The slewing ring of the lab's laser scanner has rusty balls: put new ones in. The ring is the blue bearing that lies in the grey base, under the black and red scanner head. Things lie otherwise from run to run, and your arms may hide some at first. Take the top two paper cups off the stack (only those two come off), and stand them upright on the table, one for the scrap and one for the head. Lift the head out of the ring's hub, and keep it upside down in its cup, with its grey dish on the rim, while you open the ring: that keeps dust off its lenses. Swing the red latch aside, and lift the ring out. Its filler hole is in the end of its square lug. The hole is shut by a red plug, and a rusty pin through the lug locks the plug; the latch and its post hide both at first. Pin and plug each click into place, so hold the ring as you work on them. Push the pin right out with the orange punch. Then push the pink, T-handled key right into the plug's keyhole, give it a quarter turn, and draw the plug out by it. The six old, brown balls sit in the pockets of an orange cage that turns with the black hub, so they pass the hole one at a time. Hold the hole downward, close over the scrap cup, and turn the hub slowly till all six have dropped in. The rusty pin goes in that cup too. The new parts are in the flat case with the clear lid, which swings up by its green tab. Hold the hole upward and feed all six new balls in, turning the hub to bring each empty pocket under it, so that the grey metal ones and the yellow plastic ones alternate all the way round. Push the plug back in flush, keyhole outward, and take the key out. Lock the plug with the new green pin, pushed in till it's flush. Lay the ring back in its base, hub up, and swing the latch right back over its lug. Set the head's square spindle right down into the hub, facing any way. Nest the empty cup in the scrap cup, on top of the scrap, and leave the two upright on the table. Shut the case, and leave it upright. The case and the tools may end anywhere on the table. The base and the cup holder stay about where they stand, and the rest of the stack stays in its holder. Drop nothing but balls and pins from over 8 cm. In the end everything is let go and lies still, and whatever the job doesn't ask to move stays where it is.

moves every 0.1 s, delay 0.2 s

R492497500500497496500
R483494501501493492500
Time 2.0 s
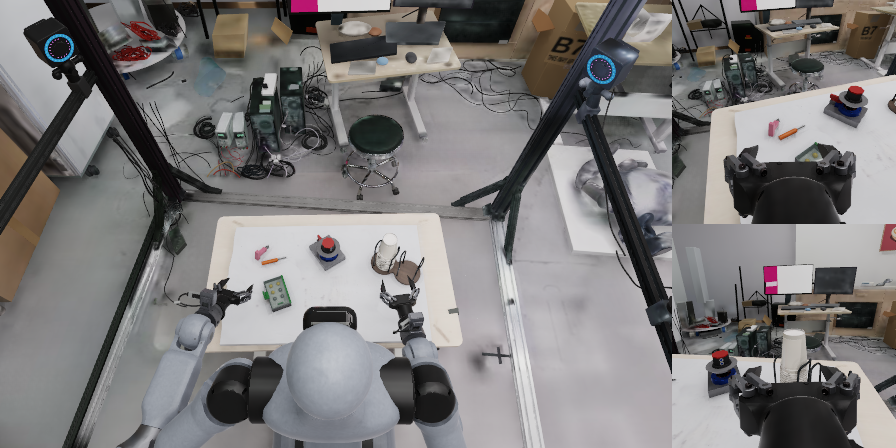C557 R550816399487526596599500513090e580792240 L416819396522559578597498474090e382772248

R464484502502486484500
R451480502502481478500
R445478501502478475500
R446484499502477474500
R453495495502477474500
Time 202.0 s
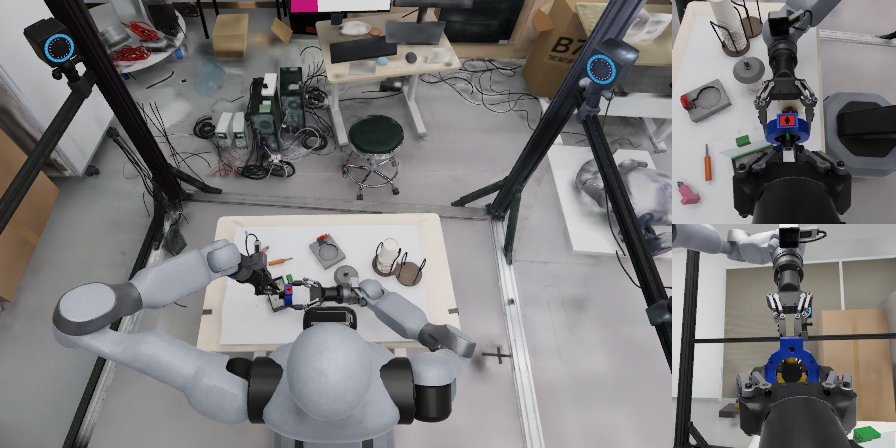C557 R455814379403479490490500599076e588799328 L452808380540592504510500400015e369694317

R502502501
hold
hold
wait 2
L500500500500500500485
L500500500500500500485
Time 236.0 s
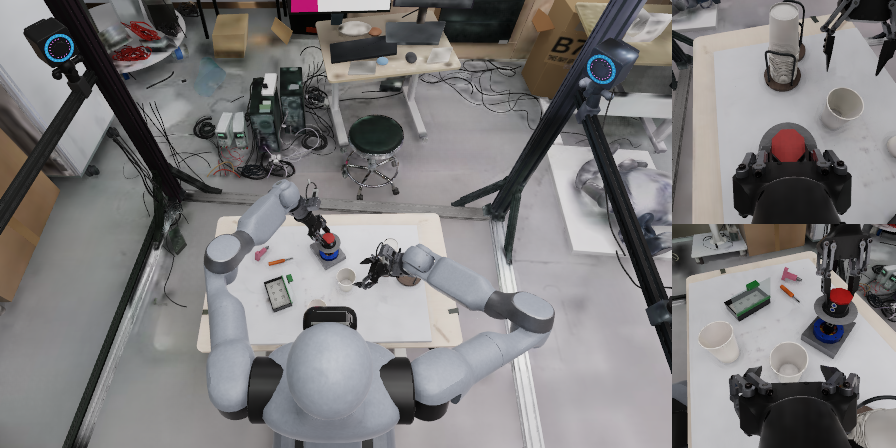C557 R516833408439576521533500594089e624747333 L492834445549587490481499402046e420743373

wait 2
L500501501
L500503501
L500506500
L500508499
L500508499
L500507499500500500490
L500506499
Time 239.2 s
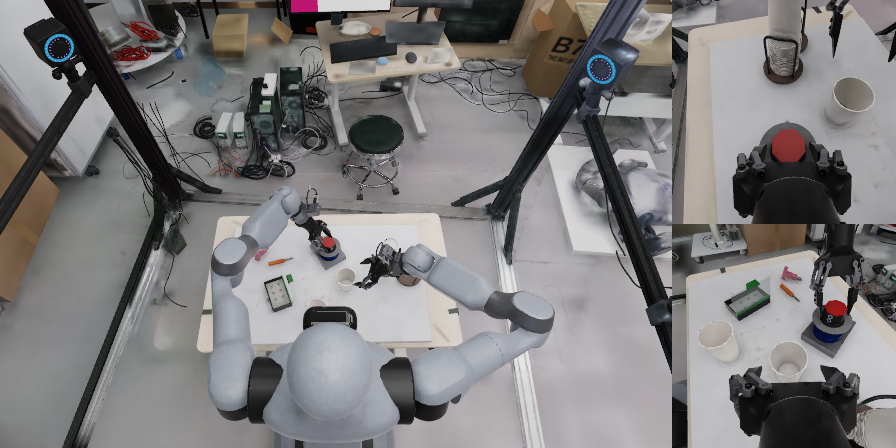C557 R515834409439576522533500594089e623749335 L493843445549587490481500402066e421746373

R480530506 L487467490502507500500
R487521506 L485468472505515502500
R492514503 L485472456507522503500
R498506503 L486475442508528504500
R499502500 L486476439508530504500
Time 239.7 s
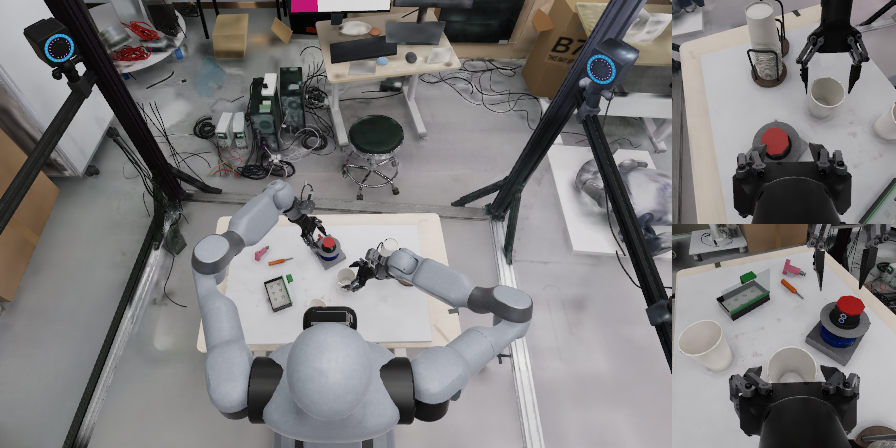C557 R506846411439576521533500594089e617754342 L485829436544589487463505407066e410737369

Re500493504 L483484441507529504460
Re500492504 L480492446506528505460
L474506453504526506460
L472515460503524506471
L466530468501521508482
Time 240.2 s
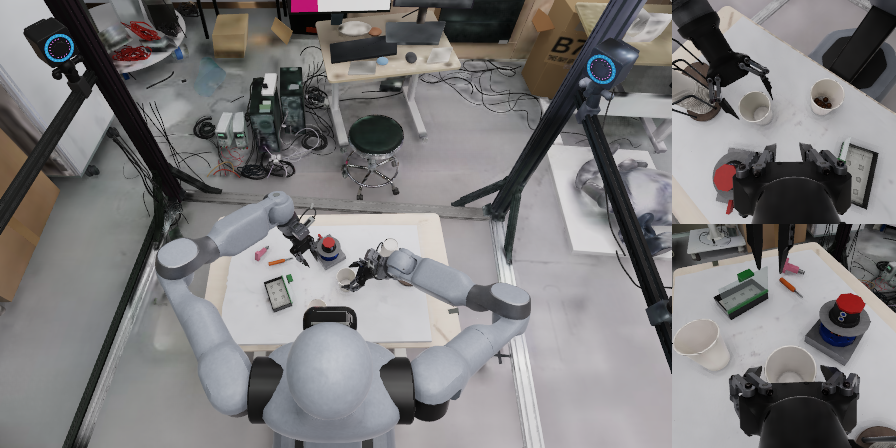C557 R506847411439577521533500594089e616754343 L476824410527594480422510438025e395728362

L465537473500519508493
L473532481500513506500
L482522487500508504500
Re499494504 L492510494500504502500
Re499494504 L498504496
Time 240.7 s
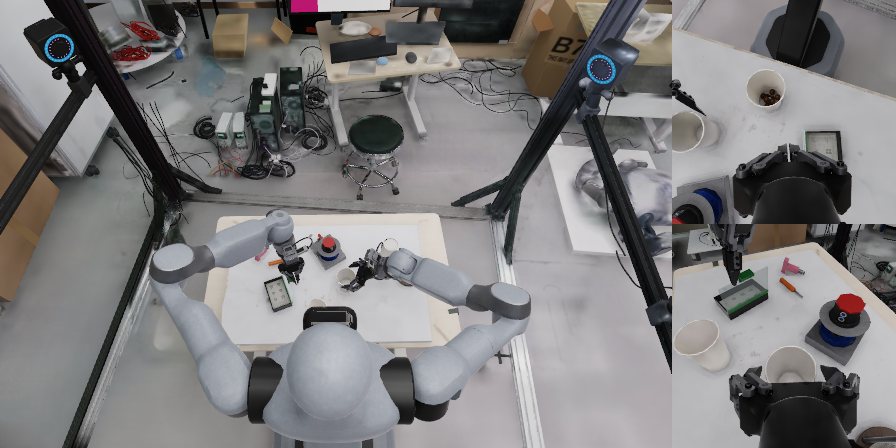C557 R506847411439576521533500594089e616753343 L462838399510597477407501463004e392729360

hold
hold
hold
R500500500500500500494
R500501500500500500494
R500501500500500500488
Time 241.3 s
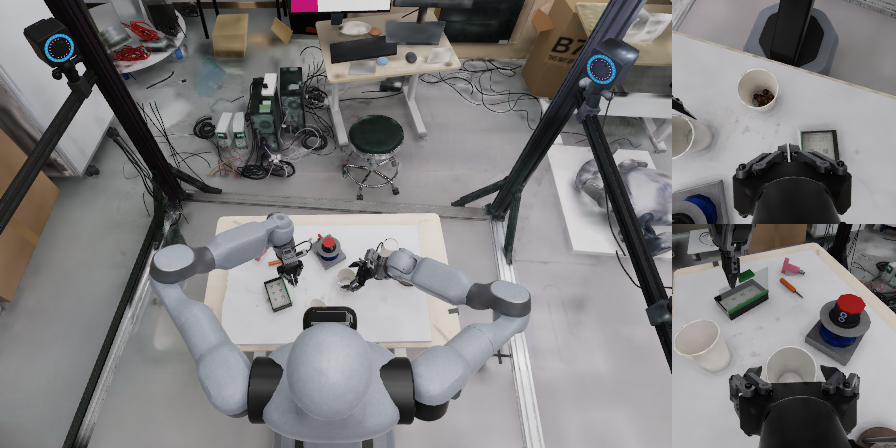C557 R506847411439576521533500594088e616752344 L461839398509597476407500464004e392730360

R500500500500500500488
R501501500500501499488
R501501500500501499488
R500500500500500500488
R500500500500500500488
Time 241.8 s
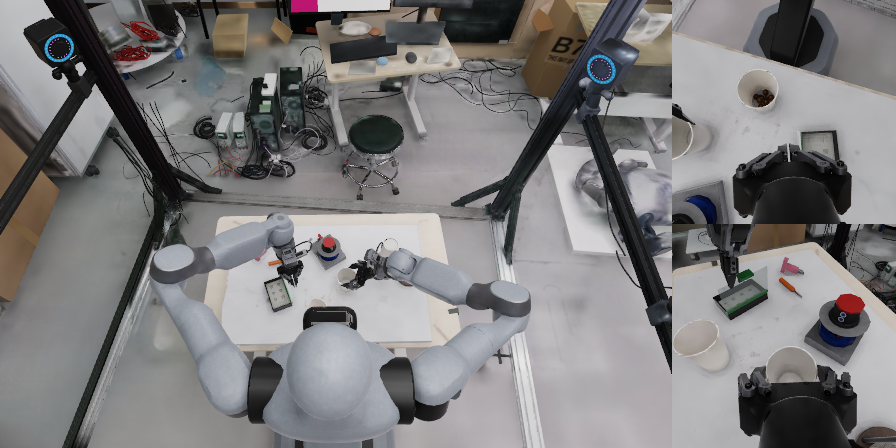C557 R506847411440577522534500594073e616752344 L461839398509597476407500464004e392730360

R500500500500500500494
R501501500500500500494
R501501500500500500494
R500490500500500500504
R500480499
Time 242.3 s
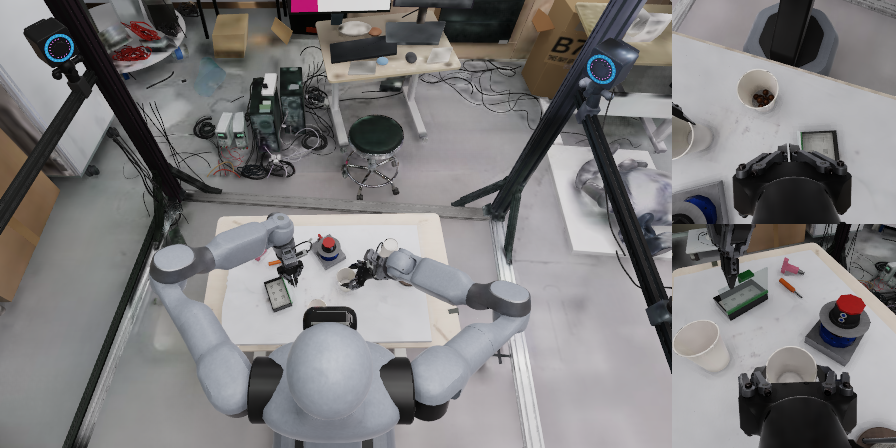C557 R506847411439576522533500594072e616751344 L461839398509597476407500464004e392730360

R493466489501498499500
R486460478501497497500
R475455467501496497500
R471455462502496497500
R465456465498500502500e499485506
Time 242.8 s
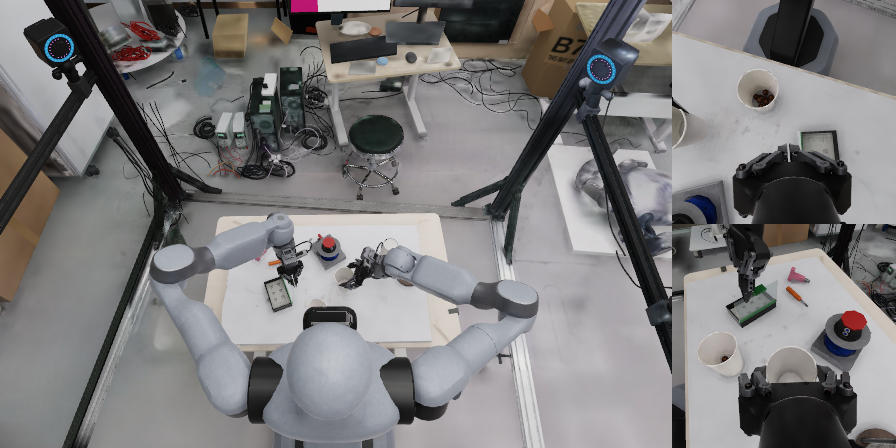C557 R502832403442579521531498595072e618747343 L461839398509597476407500464004e392730360

R461456470494504507500e496488509
R463478467498503504500
R464498458502500501500
R471507458502498500500
R480505470e491497513
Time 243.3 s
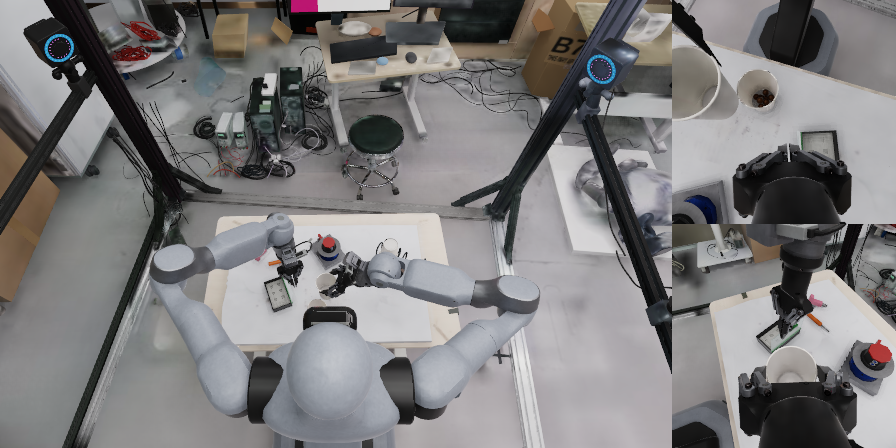C557 R484818386440577521535501594072e616744346 L461839398509597476407500464004e392730360

R491504486e495490510
R498502495
hold
hold
hold
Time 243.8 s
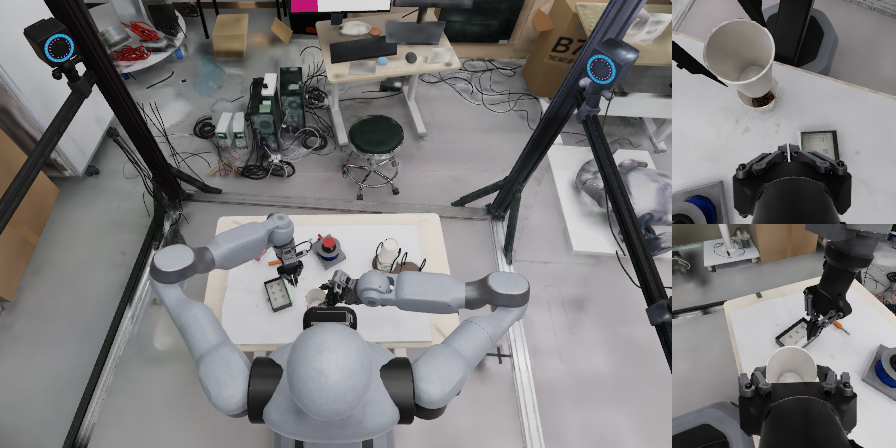C557 R479819378439577521533501594072e613744350 L461839398509597476407500464004e392730360

R500502502
R500504503500500499500
R499508504e493487511
R499511504499500498500e492483513
R502513504
R501513502
R501517500e494491507
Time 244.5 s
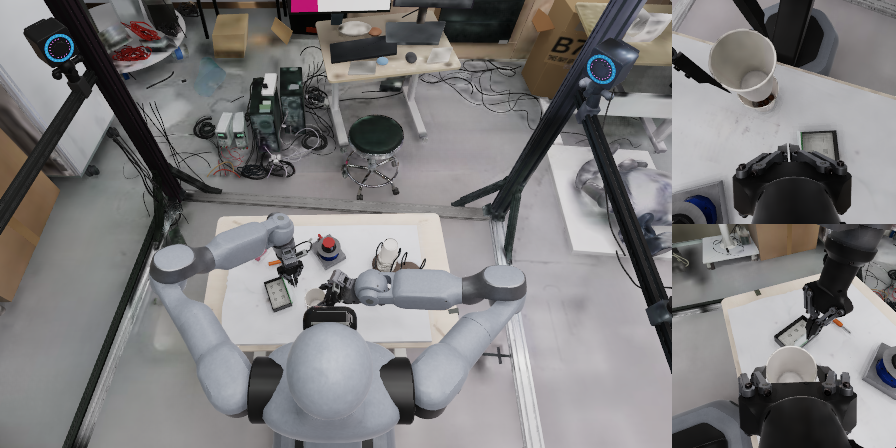C557 R479823380441578521533500594072e610741353 L461839398509597476407500464004e392730360

R500520499e492489510
R503522501
R502522501
R501520499
R501518499e493498507
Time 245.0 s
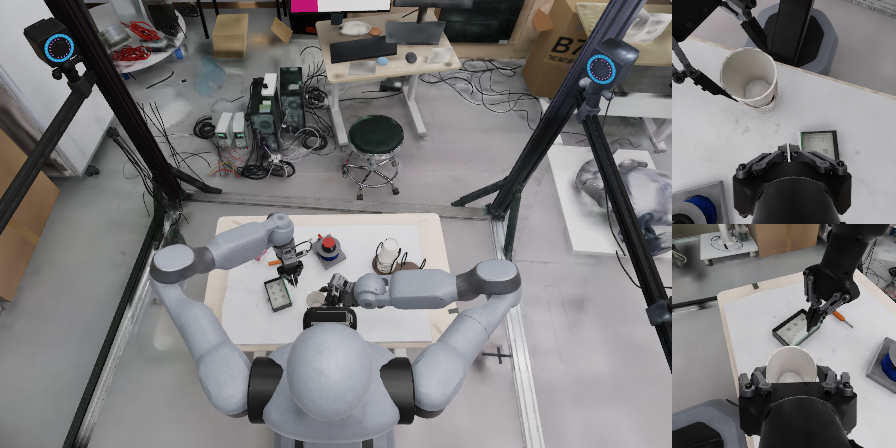C557 R479831380441578521533500594072e607739356 L461839398509597476407500464004e392730360

R501514500e493494507
R502512501
R501508501
R500506500
R500503500
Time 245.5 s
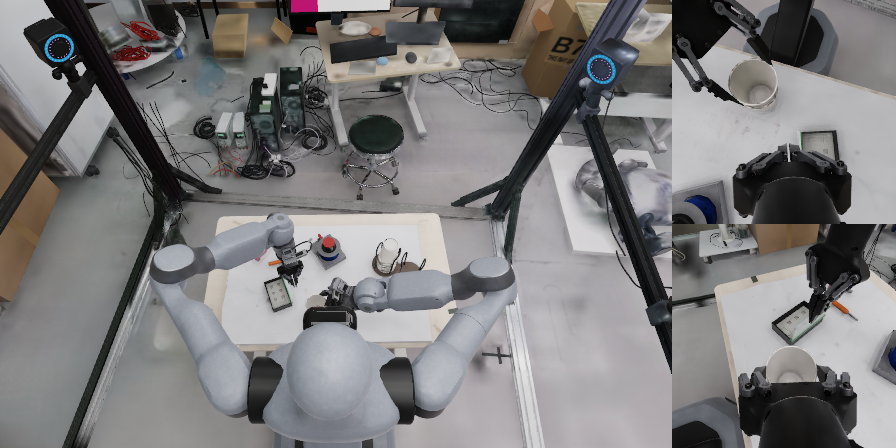C557 R479837380441578521533500594072e605739358 L461839398509597476407500464004e392730360

R501502500e498495503
R501501500500500500518e497493503
R501501500500500500518
R501501500500500500514
hold
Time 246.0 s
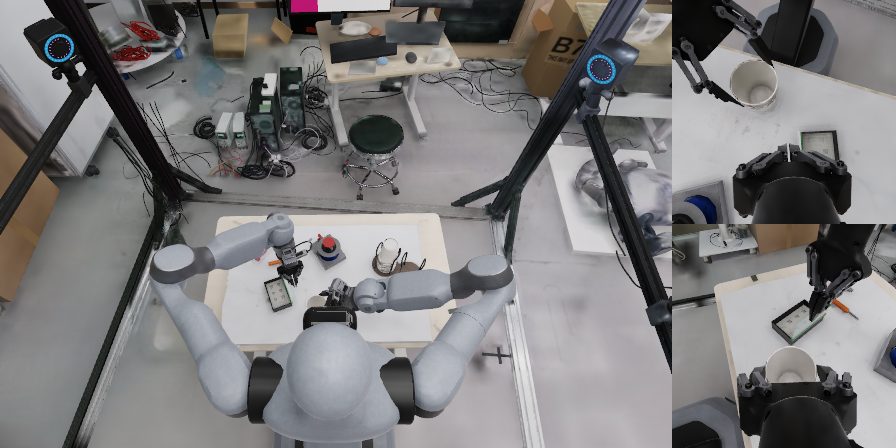C557 R479838380441578521533500594086e604738359 L461839398509597476407500464004e392730360

hold
hold
R502496500 L500503500
R505491499 L500506501
R510480496 L500513501499499500500
R513472494 L500518501
